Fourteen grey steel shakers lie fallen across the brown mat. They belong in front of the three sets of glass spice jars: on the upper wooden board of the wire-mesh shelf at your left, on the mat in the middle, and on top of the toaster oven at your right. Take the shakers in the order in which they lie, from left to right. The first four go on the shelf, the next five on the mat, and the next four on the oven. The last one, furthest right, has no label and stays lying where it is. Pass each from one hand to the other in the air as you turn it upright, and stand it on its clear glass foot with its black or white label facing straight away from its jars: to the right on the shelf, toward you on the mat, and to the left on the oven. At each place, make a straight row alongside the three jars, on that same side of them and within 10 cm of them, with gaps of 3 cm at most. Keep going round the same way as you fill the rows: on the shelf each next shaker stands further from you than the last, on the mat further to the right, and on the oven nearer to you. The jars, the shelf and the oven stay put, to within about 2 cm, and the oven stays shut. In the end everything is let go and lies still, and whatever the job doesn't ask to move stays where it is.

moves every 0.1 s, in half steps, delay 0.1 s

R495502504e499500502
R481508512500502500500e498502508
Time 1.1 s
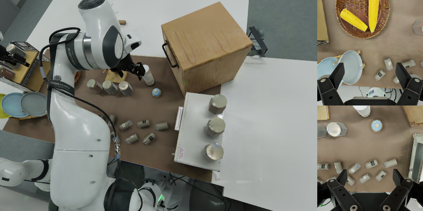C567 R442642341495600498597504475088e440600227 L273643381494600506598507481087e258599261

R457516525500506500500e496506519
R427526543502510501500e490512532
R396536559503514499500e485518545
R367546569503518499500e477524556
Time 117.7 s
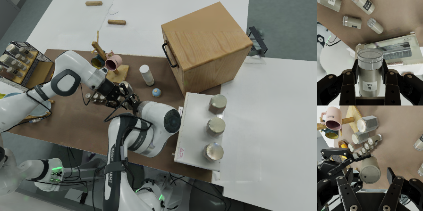C567 R434661315437565543532572438068e459604169 L429668318553576463557501582040e298617269

hold
R500496500
R498496499 L497500498
L497500498
L497500498
L497500498
L497500498
L497500498
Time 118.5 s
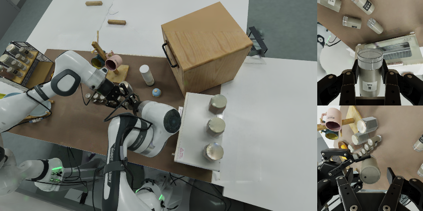C567 R434661315437565543532572438068e459604169 L429668318553577463557501582040e298617269

L497500498
L497500498
hold
hold
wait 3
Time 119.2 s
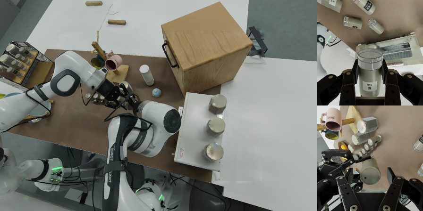C567 R434661315437565543532572438068e459604169 L428668318553577463557501582040e298616269

hold
hold
R500498500500502500460
R500500500500502500460
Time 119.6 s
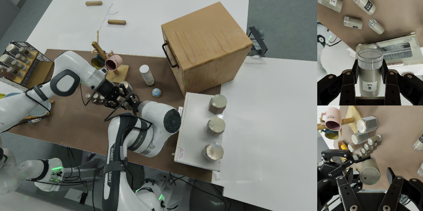C567 R434661315437565543532572438068e459604169 L428668318553577463557501582040e297616269

R500500500500502500460
R500500500500502500460
R500500500500502500460
R500500500500502500460
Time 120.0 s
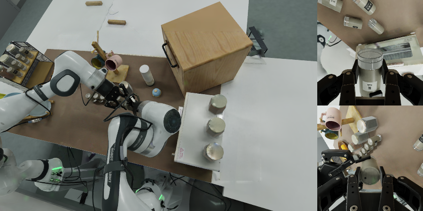C567 R434661315437565543532572438040e459604169 L428668318553577463557501582040e297616269

R500500500500502500460 L503500502501498498528
L503500502501498498528
R516482489 L489480510501498498528
R535466477 L474462517500500500522
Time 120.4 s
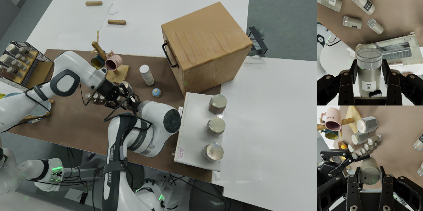C567 R434661315437565543532572438040e459604169 L428668318553576464556500583052e297616269

R571456475500498493490 L454468491504508500509
R603452476498494487490 L441480466511514502500
R625464491492490474490 L437510434527536502500
R637480506487486464490 L438536413541554502500
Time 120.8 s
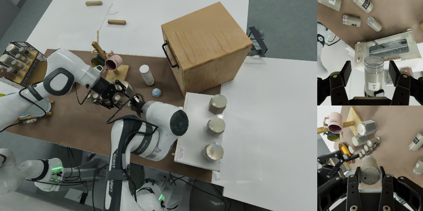C567 R445654311440568543535570438040e457604168 L424663317554577465560495580068e294612266

R641496522481482454490 L450552402556570501500
R643508538478478447490 L458562400563582501500
R646514541478474444490 L460566403564590502500
R647518543476472443490 L462568412564594502500
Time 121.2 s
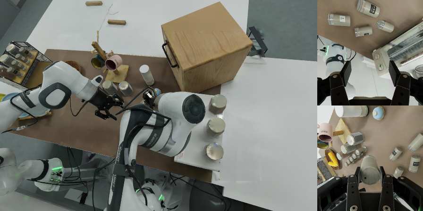C567 R464653312454582534551556435040e456601177 L420670302542586470584476548068e289607259

R647516535475470445490 L462572423561598504500
R649514527472470446490 L465574430558600505500
R649512516471470447490 L468580441553602509500
R651510505469468446490 L471586447550602509500
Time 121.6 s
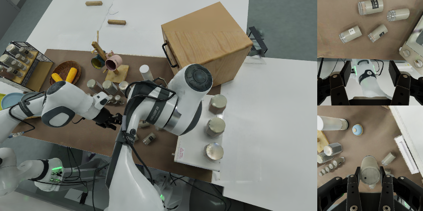C567 R482655315470593522567537436040e453597191 L416679290530593478595470501068e288606254

R650510495470468449490 L477592460546604514500
R648512487471470452490 L481598470542604516500
R642522481475474464490 L489604487538606518500
R637532478479480473490 L498610499534606521500
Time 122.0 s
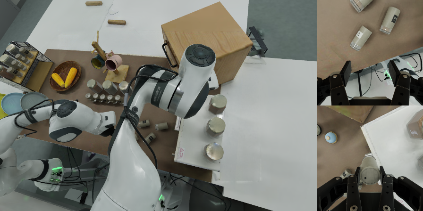C567 R501658314491599508580512441040e450596204 L412692282515598489583481447068e289606252

R607544481485484482490 L504614509525592520500
R579554485489488487490 L508616514519580519500
R549550497495488490490 L510608518512554514500
R528548503497488493490 L514598520508534510500
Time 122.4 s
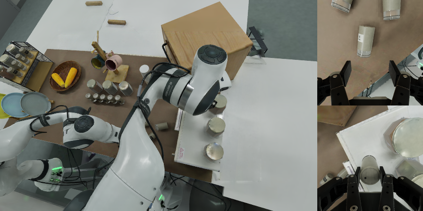C567 R515665310498600500582502443040e449597212 L410710280502600498548497412068e296610253

R521534504499488495490 L513566517506516506500
R517520503500490496490 L511536516504508505500
R517508503500490496490 L508514514502504504500
R517504503502490497490 L506502513
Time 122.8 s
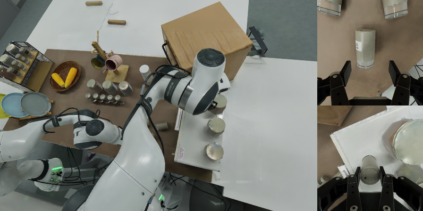C567 R516669311499600499582500443040e448597214 L411718281501600499543499410068e300613255

R517502503502490497490 L509500512
R517502503502490497490 L509500512
R513502501502492497490 L507502511
R508502502 L505504508
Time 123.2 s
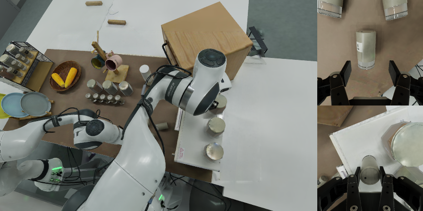C567 R517669311499600500584500446040e448597214 L412717282501600500542499409068e300613255

R502502501 L501506505
L499506502
L499502502
hold
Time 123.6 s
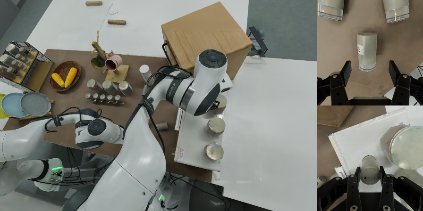C567 R518670311500600500585500447040e448597214 L412718282500600500542500409068e301614255

L497498501
L497498501
hold
hold
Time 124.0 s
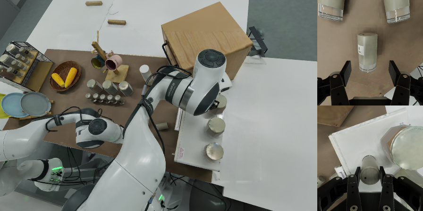C567 R518670311501600500585499448040e448597214 L412718283499600500542500409068e302615256

hold
hold
hold
hold
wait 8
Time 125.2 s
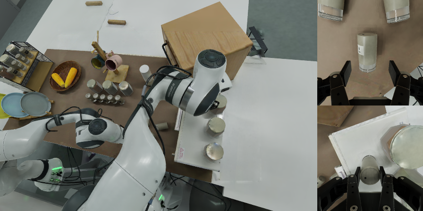C567 R518670311500600500585500447040e448597214 L412718283499600500542500409068e302615256

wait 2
R502506501 L495520501
R502512501 L494540506
R502510501498500499514 L497554505
R500508500498500499512 L504562505
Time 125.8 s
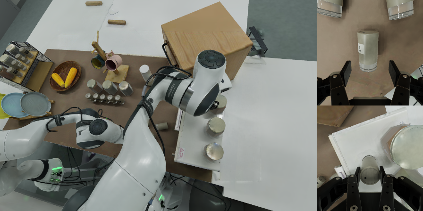C567 R518670311500600500585500447040e448597213 L410721283498600499542500409068e302615256

R500482500498500499512 L511560505
R500456500498500499509 L514554504
R489428503499502502516 L516542505
R476406502498502503516 L516532505
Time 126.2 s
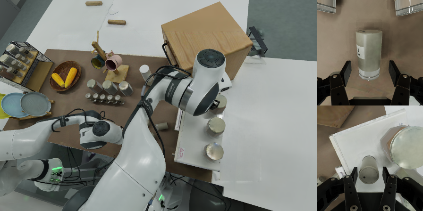C567 R518667312501600501585499447052e448597213 L410729282498600499542500409068e303616257

R446412507497502512516 L517522506503500495460
R422426513499504521507 L516516505503500495460
R400450519500506531500 L516512505500500496460
R389468521501508538500 L514510504500498496460
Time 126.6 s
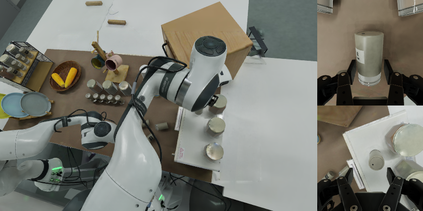C567 R512656312496600502584504446068e449597212 L410730283498600500541501409046e304617257

R385478519500508542500 L514482504500498496460
R384482518501510545500 L514456504500498496460
R384480514501510545500 L514404504500502493460
R382478510501508545500 L512354503499504490490
